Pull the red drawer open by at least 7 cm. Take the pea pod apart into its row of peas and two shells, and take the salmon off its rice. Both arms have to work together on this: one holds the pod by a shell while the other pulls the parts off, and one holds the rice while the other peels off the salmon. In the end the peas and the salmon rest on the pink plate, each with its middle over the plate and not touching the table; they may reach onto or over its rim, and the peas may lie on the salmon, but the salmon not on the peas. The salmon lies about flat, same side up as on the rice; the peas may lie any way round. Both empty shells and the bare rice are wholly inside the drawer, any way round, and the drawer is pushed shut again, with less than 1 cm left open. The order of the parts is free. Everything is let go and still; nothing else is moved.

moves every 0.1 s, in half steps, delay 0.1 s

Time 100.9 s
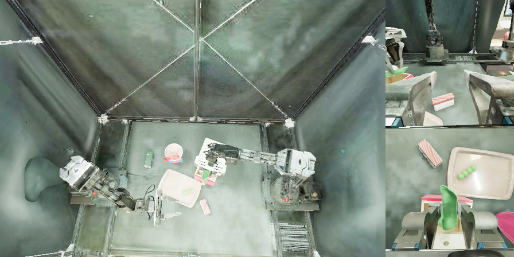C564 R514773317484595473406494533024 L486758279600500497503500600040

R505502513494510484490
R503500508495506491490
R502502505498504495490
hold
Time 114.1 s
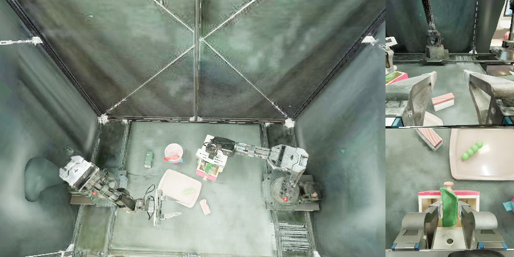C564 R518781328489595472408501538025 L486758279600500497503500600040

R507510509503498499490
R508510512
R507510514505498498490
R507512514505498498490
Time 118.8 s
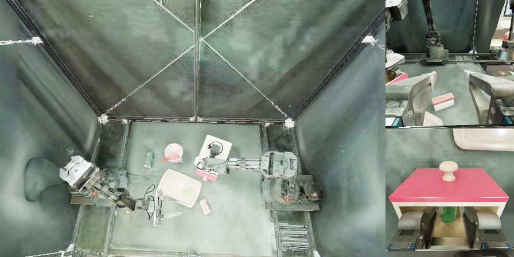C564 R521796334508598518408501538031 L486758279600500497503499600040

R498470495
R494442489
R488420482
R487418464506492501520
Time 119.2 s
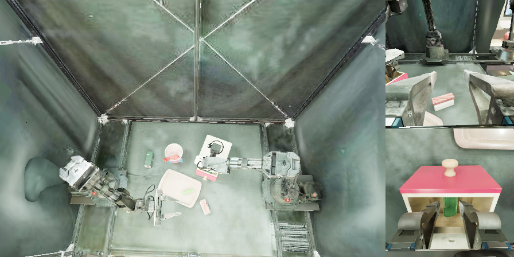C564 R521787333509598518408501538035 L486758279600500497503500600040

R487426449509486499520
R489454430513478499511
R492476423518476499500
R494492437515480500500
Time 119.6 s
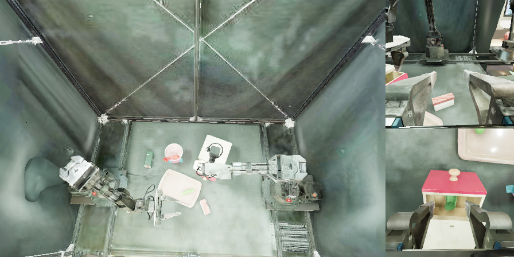C564 R519779321506596527404499527049 L486758279600500497503500600040

R499502436516478498500
R502508434518474499500
R500508439517476501500
R499514432518474499500
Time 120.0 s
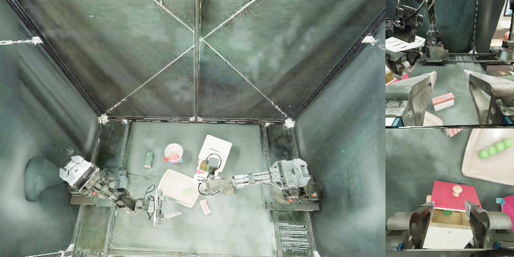C564 R519780311503594535401498514049 L486758279600500497503500600040

R499518432520474500500
R499520441516476498500
R502534440517476496500
R502544440519476495500
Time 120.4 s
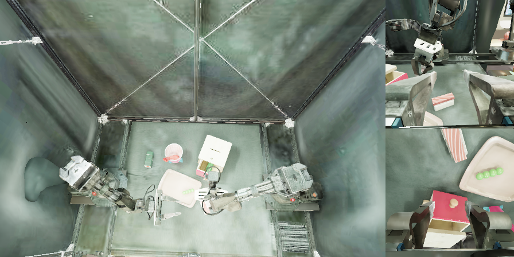C564 R519782300496590543400495499049 L486758279600500497503500600040

R502544444519478495500
R502548440519474495500
R501550442521474496500
R501548446519476497500
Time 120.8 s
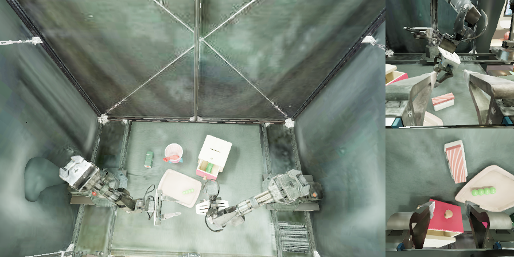C564 R518789288488584552402497482049 L486758279600500497503500600040

R501542452518478499500
R501538461516482498500
R503534468513486499500
R502530475512488498500
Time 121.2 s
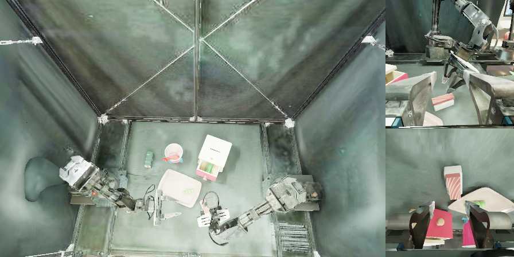C564 R518793281482581556404498472049 L486758279600500497503500600040

R501524478509490499500
R500520485507492499500
R501518487507494499500
R501518487506494501500
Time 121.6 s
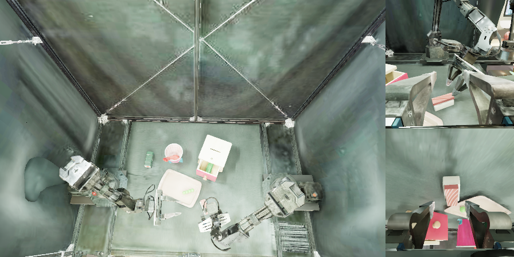C564 R518796278480579558405499468049 L486758279600500497503500600040

R500516485506494501500
R500518485507494499500
R499516487507494499500
R499510493
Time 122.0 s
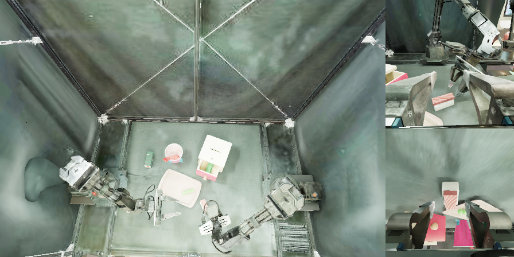C564 R519797276478577559407500464049 L486758279600500497503500600040

R497506497
R496504498
R498506499
R498506499
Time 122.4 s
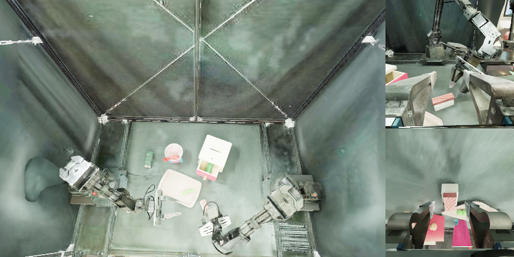C564 R518798276477577560407500464049 L486758279600500497503500600040

R500504500
hold
hold
hold
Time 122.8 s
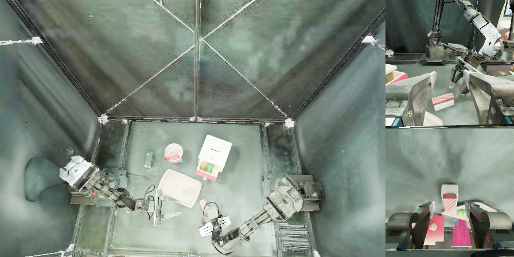C564 R518799276477576560407501464049 L486758279600500497503500600040

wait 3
R499504502
R499510506
R499514508
R499516513
R503518519
R505518519
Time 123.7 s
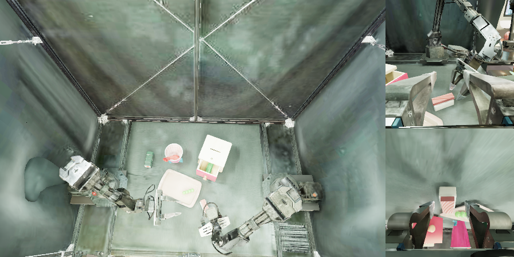C564 R518800276476577559407499463049 L486758279600500497503500600040

R502518520
R501518524
R501518524
R501520524
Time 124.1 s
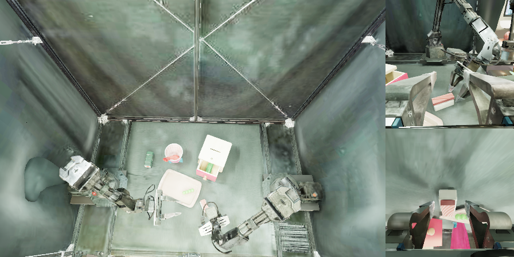C564 R517802277475577559407499462049 L486758279600500497503500600040

R502520525
R503516523
R500516520
R499516522
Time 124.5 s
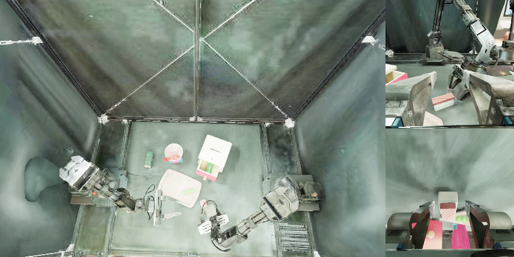C564 R516805279476577560407500462049 L486758279600500497503500600040

R495516522
R496512520
R500508515
R502504512
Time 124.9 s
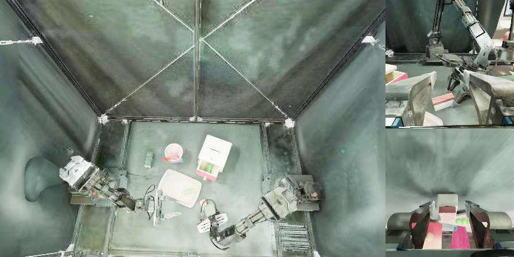C564 R516806280476576560407500463049 L486758279600500497503500600040

R502504512
R502504512
R502504512
R501504507
R504504506
R502502505
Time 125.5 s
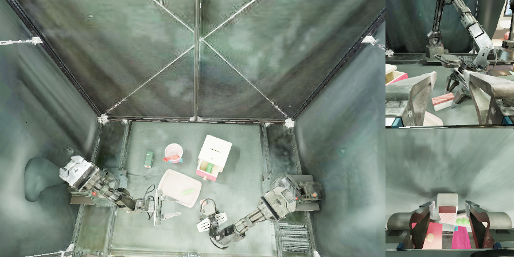C564 R516806281477577560407500463049 L486758279600500497503500600040

R503502503
hold
hold
hold
R502500501498502499470
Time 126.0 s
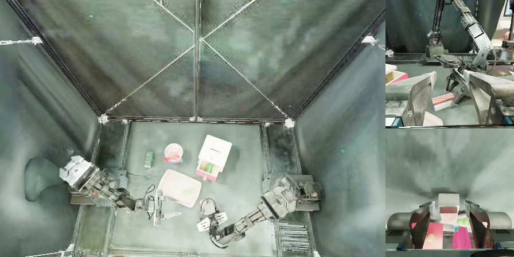C564 R516806281477577560407501463049 L486758279600500497503500600040

R500500500497500501470
R500500500500500500482
R500498500500500500488
R498498499499500502488
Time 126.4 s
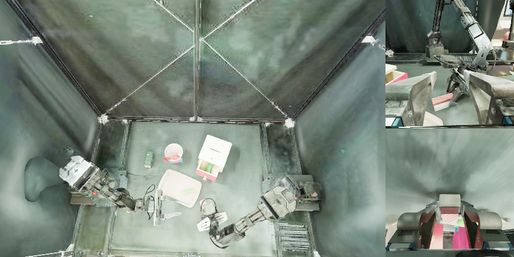C564 R516806281477577560407501464033 L486758279600500497503500600040

R500498500500500500488
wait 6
R500496500
R500494500
R500480500
R498464499
R496438498
R496420498497498501490
R493436495
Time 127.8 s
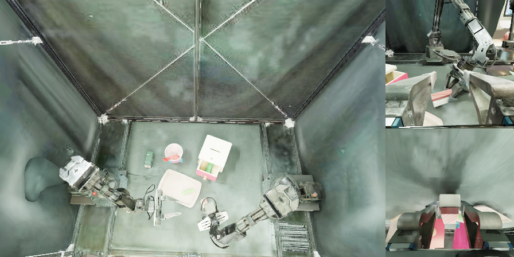C564 R517799282478577560407503463033 L486758279600500497503500600040

R491444492494490504490
R492444492495482502490
R494452493492470499490
R498466495491462496490
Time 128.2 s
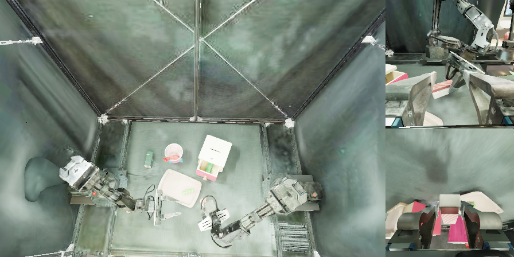C564 R517790281473579555411502454033 L486758279600500497503500600040

R498478495493456497490
R501480494492456499490
R499480491493456501490
R499480493495456502490
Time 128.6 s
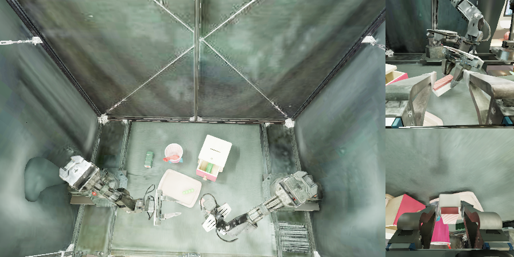C564 R517787281463583542427502432033 L486758279600500497503500600040

R497480492497454503490
R497482492497454503490
R499482493498454506490 L506504501500498504500
R499482493499454506490 L514508502502496510500
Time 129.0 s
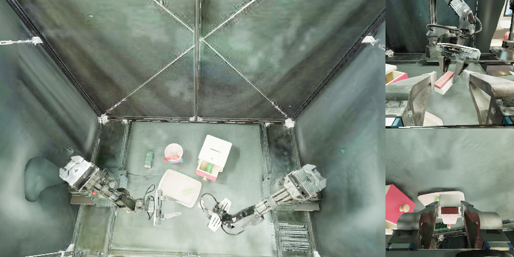C564 R518784280451583527452500412033 L486759280600503498502499600040

R499482491501454509490 L533514499504496521500
R499482491501456509490 L545516497504494530500
R498482488502456510490 L554520501500494535500
R499486491502462510490 L554520501498496536500
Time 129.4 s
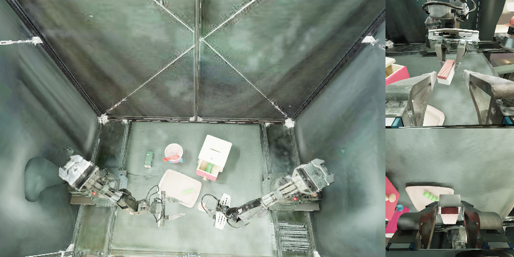C564 R518781279442580513477500403033 L493764279598522500501495600040

R499488491501472509490 L545512502497496527500
R497492492501478507490 L539508501495498522500
R497494492501482507490 L535506500495502517500
R499496493500486504490 L532506503496502515500
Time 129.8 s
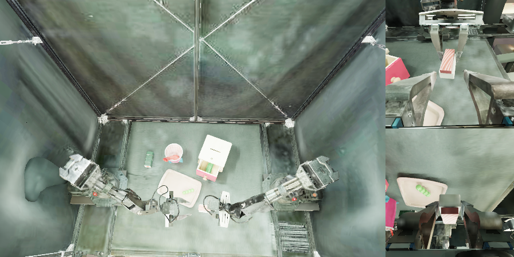C564 R518780279438578506490500401033 L499767279593536499502497600040

R497496492500488504490 L527506503494500513500
R497496492499490502490 L525504502495500511500
R496498494499494502490 L521500502497500507500
R497498497499496502490 L519500502498500506500
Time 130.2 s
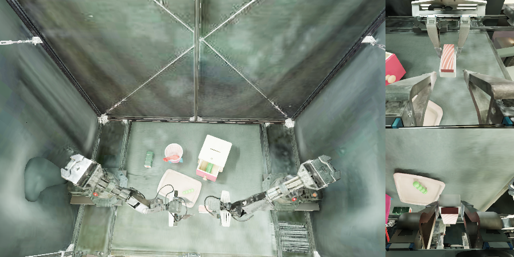C564 R519779279437577504495500400033 L501769279591542498503498600040

R496500494 L521500502497502507500
R496498494499496502490 L523500501497502507500
R496498494 L519496502
R496500494 L514494502
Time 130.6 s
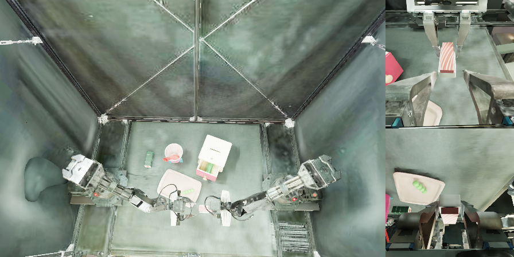C564 R518779279436577503496500400033 L503770279589546497504500600040

R496500494 L510494502
R497502497 L509490504
R497500497 L510490502
L510490502
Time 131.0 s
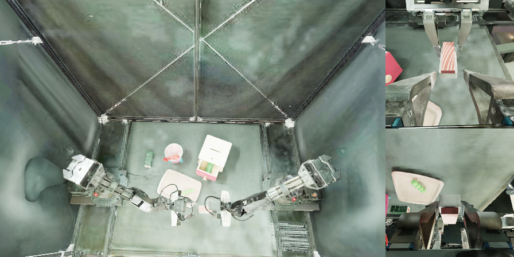C564 R518779278436577502496500400033 L504769279589546496504500600040

L506494502
L503496503
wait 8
L508504501
L515506500
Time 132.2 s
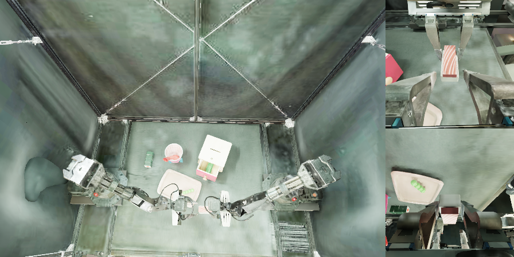C564 R518779278436577502496500400033 L505769279589546497504500600040

L523514501
L526514500499502502500
L524516499
L517510501
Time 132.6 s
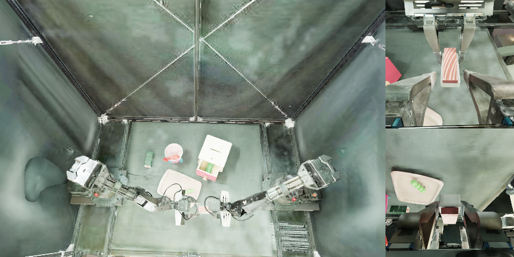C564 R518779278436577502496500400033 L509771279589546496505500600040

L512508498
L512508498
L513512499
L513510499
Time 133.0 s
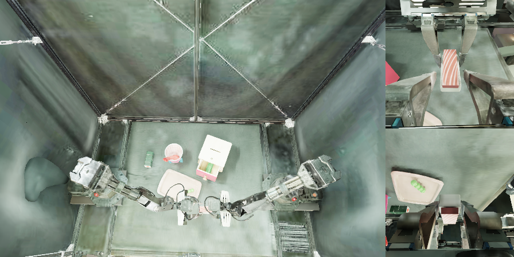C564 R518779278436577502496500400033 L511772279589546496505500600040

L513510501
L511508500
L507504499
L503502499
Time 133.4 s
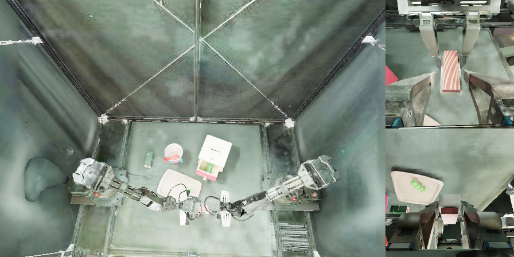C564 R518779278436577502496500400033 L513773279589546496505500600040

hold
hold
hold
hold
L500502500500500500473
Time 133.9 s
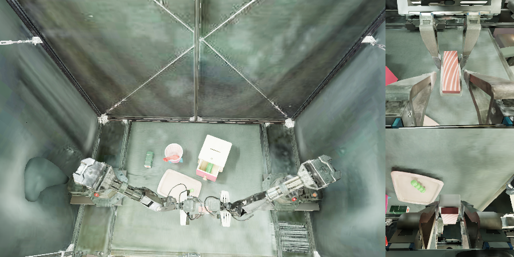C564 R518779278436577502496500400033 L513773279589546496505500600040

L500502500500500500473
L500502500500500500485
L499502502500500500490
L501500503498500499490
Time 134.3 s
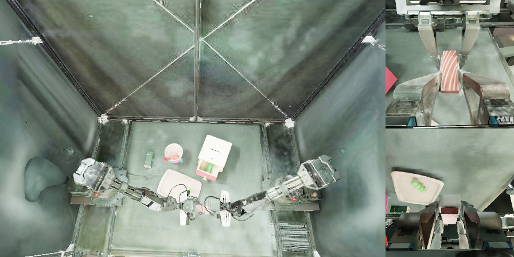C564 R518779278436577502496500400033 L513773279589546495505501600024

L500500500500500500490
hold
hold
hold
